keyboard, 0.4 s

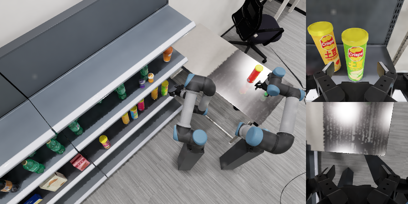R 852 1507 856, 1 100 1, 75 0 -66, 85. L 181 1881 1107, -60 50 62, 72 0 70, 82. Camera 2080, 0 89 46, 100 0 0

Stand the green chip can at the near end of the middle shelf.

L> a42 f14 w38
